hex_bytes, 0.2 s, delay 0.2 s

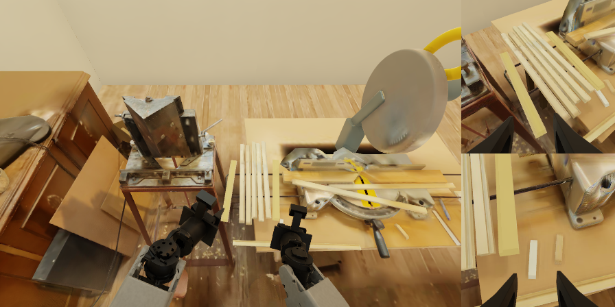R 186 715 226, 16 73 66, 97 0 -24, 35. L -35 607 246, 47 49 73, 84 1 -55, 35. Base. Head 0 56. Camera 823, 1 81 58, 100 -1 0

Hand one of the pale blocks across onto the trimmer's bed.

7608018B97BF7547FE98481C9E08596927BA85A9BD800800800800800
